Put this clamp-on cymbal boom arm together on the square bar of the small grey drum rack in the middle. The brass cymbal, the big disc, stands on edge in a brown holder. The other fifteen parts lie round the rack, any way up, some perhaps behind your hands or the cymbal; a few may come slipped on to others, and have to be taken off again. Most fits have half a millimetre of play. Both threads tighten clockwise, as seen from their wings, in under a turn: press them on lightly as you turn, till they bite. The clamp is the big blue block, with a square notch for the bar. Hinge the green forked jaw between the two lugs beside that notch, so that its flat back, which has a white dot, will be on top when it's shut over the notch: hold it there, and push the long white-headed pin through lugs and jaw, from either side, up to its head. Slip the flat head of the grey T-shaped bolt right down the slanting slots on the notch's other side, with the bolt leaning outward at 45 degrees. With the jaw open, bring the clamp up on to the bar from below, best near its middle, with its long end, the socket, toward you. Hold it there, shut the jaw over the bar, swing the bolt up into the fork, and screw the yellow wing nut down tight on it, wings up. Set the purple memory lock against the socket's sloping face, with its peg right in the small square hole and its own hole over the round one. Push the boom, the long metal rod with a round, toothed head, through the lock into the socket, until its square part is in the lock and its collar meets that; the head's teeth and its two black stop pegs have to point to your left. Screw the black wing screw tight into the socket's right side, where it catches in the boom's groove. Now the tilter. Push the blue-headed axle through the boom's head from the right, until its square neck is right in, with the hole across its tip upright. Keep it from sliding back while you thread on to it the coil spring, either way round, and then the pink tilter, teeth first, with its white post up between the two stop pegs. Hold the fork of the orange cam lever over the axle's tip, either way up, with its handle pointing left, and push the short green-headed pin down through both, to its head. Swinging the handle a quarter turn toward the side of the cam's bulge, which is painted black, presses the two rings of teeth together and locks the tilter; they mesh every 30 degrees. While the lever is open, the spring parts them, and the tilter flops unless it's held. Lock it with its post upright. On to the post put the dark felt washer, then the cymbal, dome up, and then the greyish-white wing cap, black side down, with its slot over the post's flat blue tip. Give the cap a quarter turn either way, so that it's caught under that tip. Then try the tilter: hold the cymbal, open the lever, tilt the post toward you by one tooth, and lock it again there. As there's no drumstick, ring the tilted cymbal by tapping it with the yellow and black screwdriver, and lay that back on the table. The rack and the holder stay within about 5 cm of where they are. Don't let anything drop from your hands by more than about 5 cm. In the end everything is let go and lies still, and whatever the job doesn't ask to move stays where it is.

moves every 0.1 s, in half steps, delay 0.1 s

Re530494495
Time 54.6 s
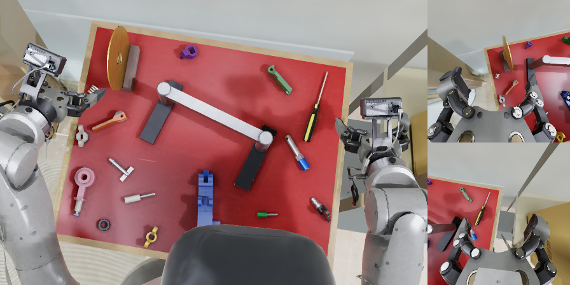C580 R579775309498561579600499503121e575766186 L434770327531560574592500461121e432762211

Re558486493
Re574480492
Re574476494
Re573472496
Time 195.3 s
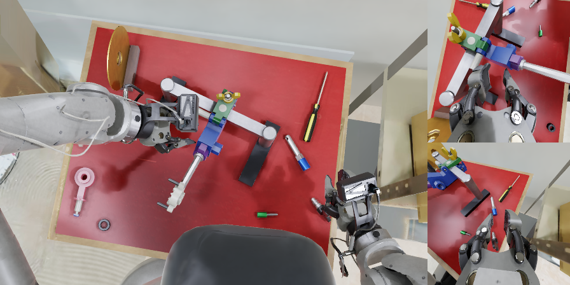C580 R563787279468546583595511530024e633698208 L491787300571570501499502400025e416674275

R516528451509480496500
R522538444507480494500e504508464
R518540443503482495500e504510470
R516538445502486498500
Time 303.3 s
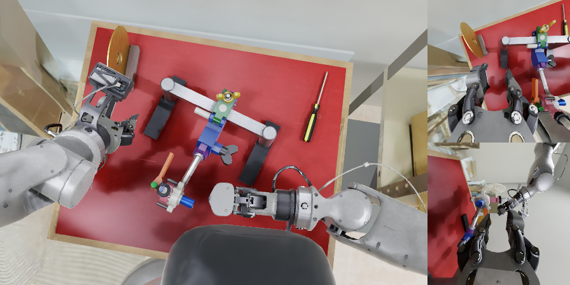C580 R499759265400501507499400501035e623722223 L459762307526578556590501456034e376685237

L472532533506480490500
L469534544511478487500
L471532535508482490500
L471534533506482490500
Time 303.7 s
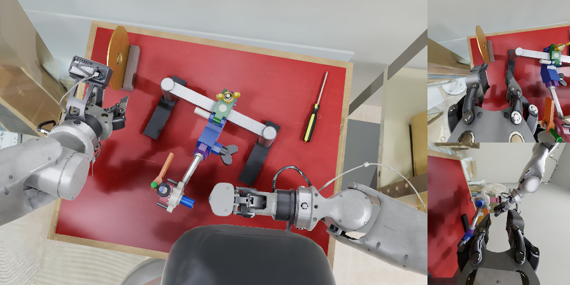C580 R499759265400501507499400501035e623722223 L453768316524572565595496470034e377687238

L472530539508482488500
L471528535506484490500e504520507
L481518523505488493500e501518504
L492518518503492495500
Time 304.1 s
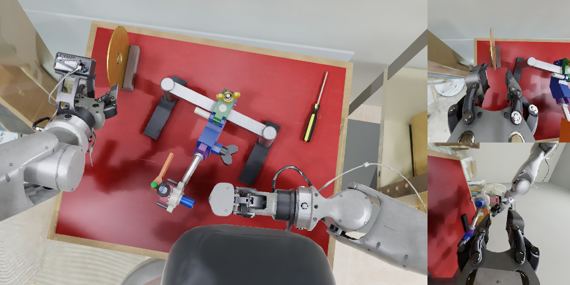C580 R499759265400501507499400501035e623722223 L448773323520567572598490481034e377690240

L498518519501496496500
L500514518
L500510516502498498500
L501508514
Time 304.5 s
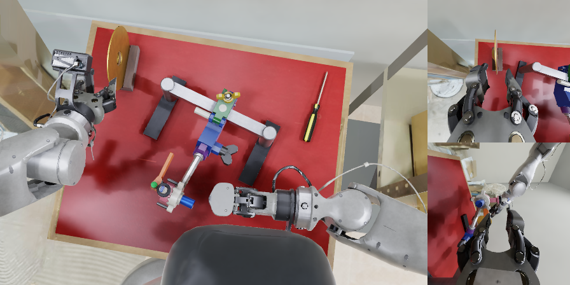C580 R499759265400501507499400501035e623722223 L447776327520565573598488484034e379692243

L501510512502498498500
L499508513
L500508510502498498500
L500504510
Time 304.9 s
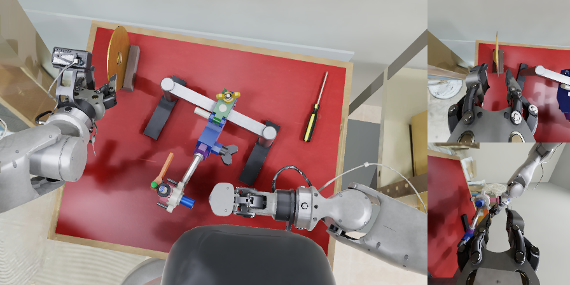C580 R499759265400501507499400501035e623722223 L447778329519564574598488485034e380693245

L501502506
hold
hold
hold
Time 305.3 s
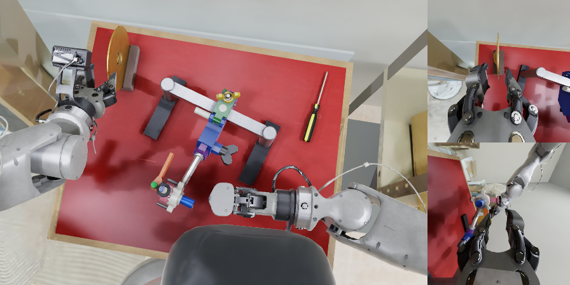C580 R499759265400501507499400501035e623722223 L446779330519564575598487485034e380693246

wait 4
L503508505500498500492
L505514513498498500492
L502510510498500502495
L502508510
L502510510
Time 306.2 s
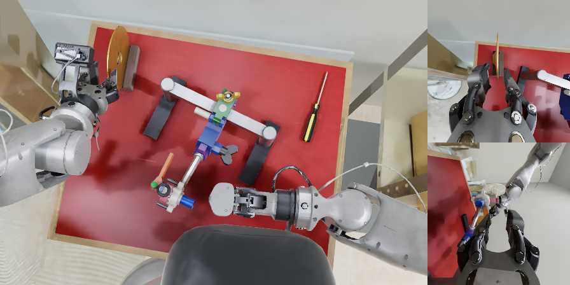C580 R499759265400501507499400501035e623722223 L447781332519564574598487486027e382694248

L503510512
L503510512
L503508512
L502510510
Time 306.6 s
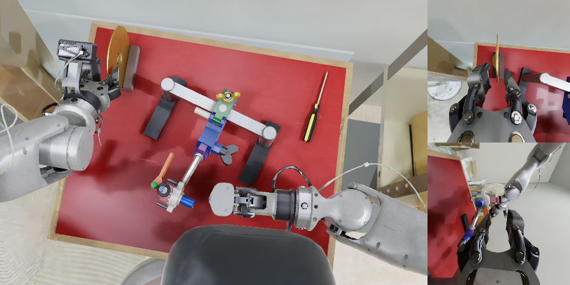C580 R499759265400501507499400501035e623722223 L448783334519564574598488486027e383694250

L502506508
L501504504
hold
hold
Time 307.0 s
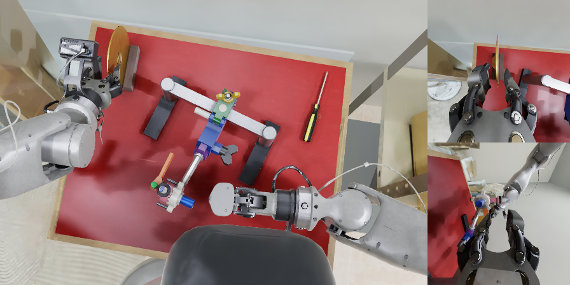C580 R499759265400501507499400501035e623722223 L448784335519564574598488486027e384695252

hold
hold
L500500500500500500473
L500500500500500500473
L500500500500500500486
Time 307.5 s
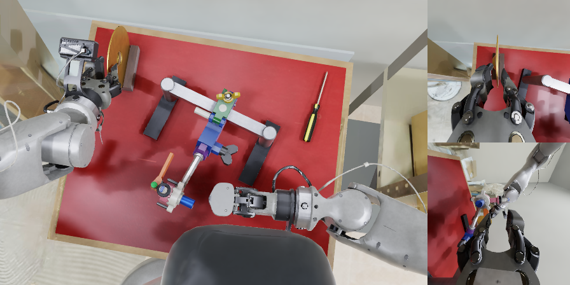C580 R499759265400501507499400501035e623722223 L448784335519564574598488486009e384695252

hold
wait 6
L500488500
L498476500
L494466501
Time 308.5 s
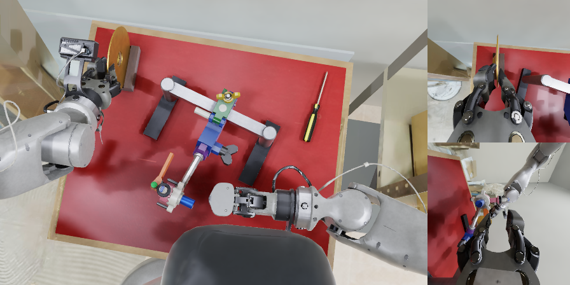C580 R499759265400501507499400501035e623722223 L448783335519565574598488486003e384695251

L493464504
L493464504
L495464505
L495476505
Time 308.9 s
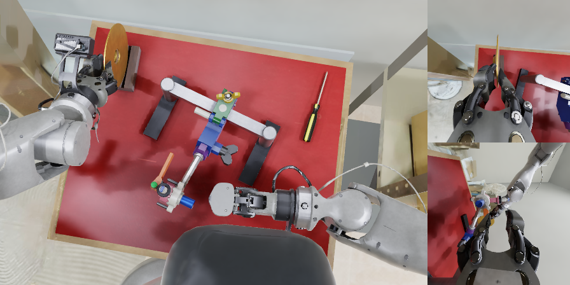C580 R499759265400501507499400501035e623722223 L447777335519565574598488486003e382692249

L497488505
L498496502
L498496502
L498496502
L498496502
L498496502
L498496500
hold
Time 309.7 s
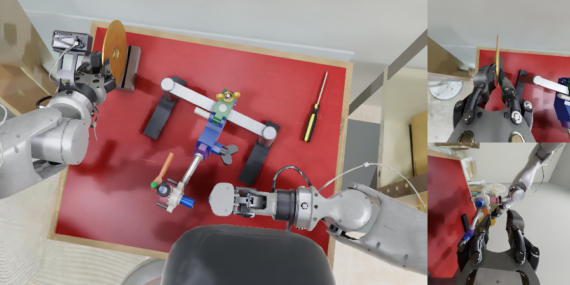C580 R499759265400501507499400501035e623722223 L447775335519564574598488486003e381692248

hold
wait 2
L503488487513510503498
L508478472525520509498
L509482457527522510498
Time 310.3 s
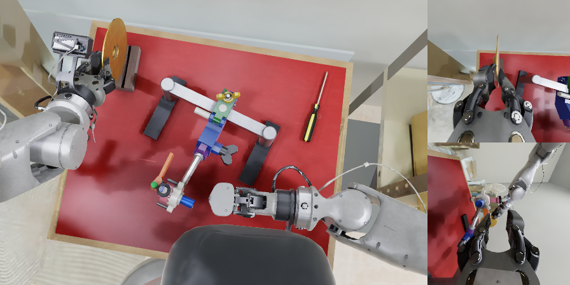C580 R499759265400501507499400501035e623722223 L448773334521559578598491480003e380692246

L511482457527522510498
L511482457527522510498
L509484457526522508498
L509484457526522508498
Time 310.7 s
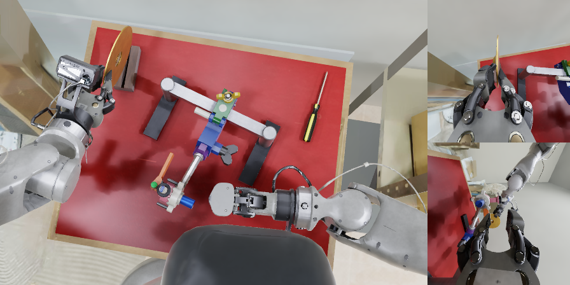C580 R499759265400501507499400501035e623722223 L450767327531544585593505464003e377692239

L509486457525522511498
L509486457527522510498
L509486457527522510498
L509490457525522511498
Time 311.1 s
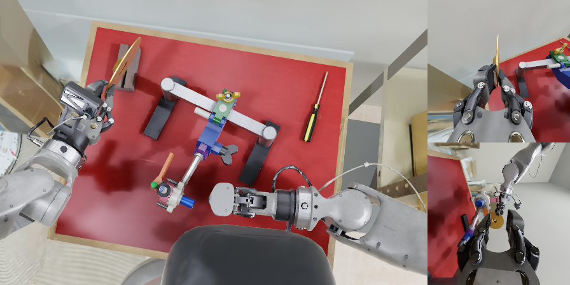C580 R499759265400501507499400501035e623722223 L452763319542528586585521452003e374692233

L509488457527522510498
L507488457527522510498
L503492460527522510498
L506492462527522510498
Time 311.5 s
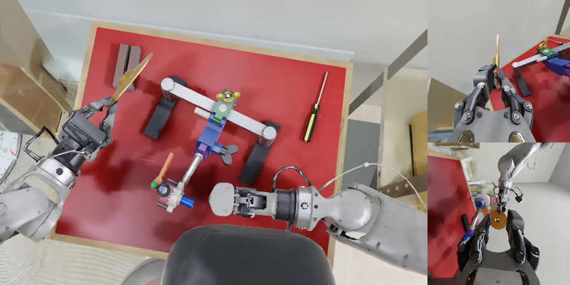C580 R499759265400501507499400501035e623722223 L455759311555514582574538444003e373693228

L505492460527522512498
L505492460527520510498
L504492462527520510498
L507494459527522512498
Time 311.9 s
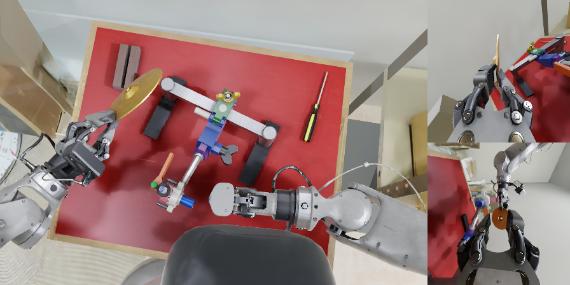C580 R499759265400501507499400501035e623722223 L457755303567502574561555443003e373693226

L508492461527522512498
L508494461527522510498
L506492462527522510498
L507494459527522510498
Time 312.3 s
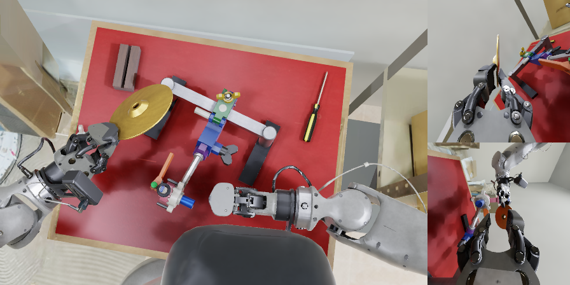C580 R499759265400501507499400501035e623722223 L459753295579493561547571448003e372693226

L508490461529522510498
L508492461527522512498
L508490463527522512498
L507486466529522510498
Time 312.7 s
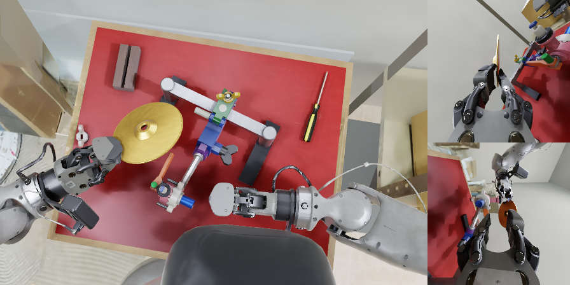C580 R499759265400501507499400501035e623722223 L462751287589489545532584457003e372693225

L507486466531522510498
L506488464529522510498
L508488463529522510498
L509486465529522510498
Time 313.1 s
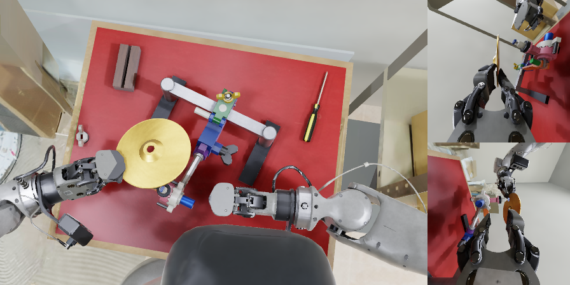C580 R499759265400501507499400501035e623722223 L463748279596488527519594472003e372692223

L507486468529520510498
L504488481518512506498
L504490483515510503498
L505490478515512505498
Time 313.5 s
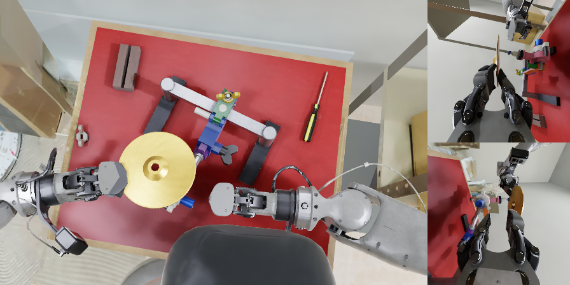C580 R499759265400501507499400501035e623722223 L465746273599491513511598486003e372692221

L505490478515512505498
L505492487511508504498
L504500491509506502498
L502508491507506503498
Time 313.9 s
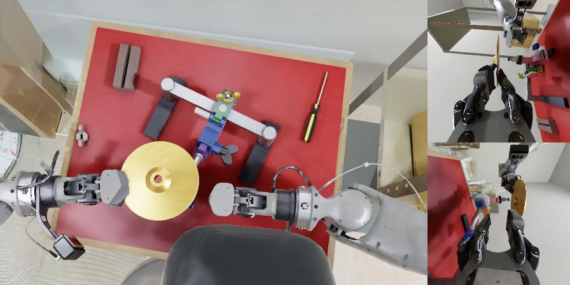C580 R499759265400501507499400501035e623722223 L466745269600493505507600495003e371692219

L502512491507506503498
L502514491507506503498
L502514491505506503498
L503508493
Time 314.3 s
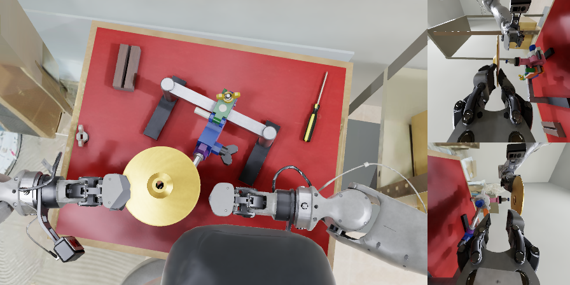C580 R499759265400501507499400501035e623722223 L466746267600495500505600501003e372692221

L502504498
hold
hold
L500508498
L500512498499498496498
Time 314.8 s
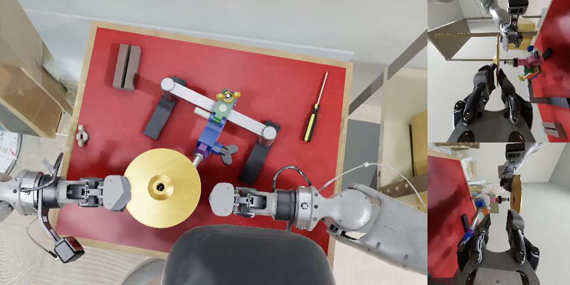C580 R499759265400501507499400501035e623722223 L466747267600495499505600502003e372692222

L500514500
L500516498
L500518500
L500522500
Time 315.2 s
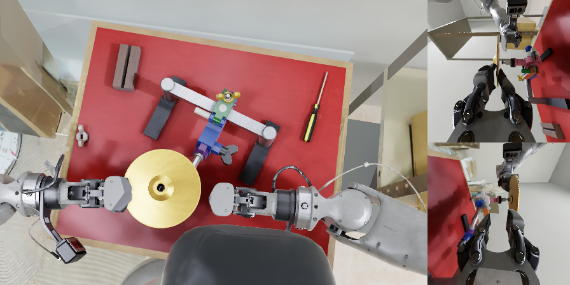C580 R499759265400501507499400501035e623722223 L466749267600494500506600502003e372692225

L502524498
L502524498
L502524498
L500524498
